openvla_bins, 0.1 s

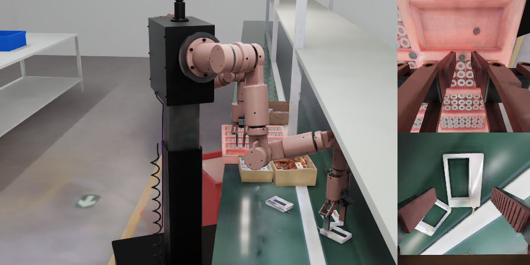R 449 306 1555, 1 94 34, -77 22 -60, 78. L 191 49 2158, 0 94 34, -100 -2 4, 23. Base. Camera 849, 0 -94 -34

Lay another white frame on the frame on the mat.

128 128 128 128 128 128 246 128 128 128 128 129 128 75 128 128 128
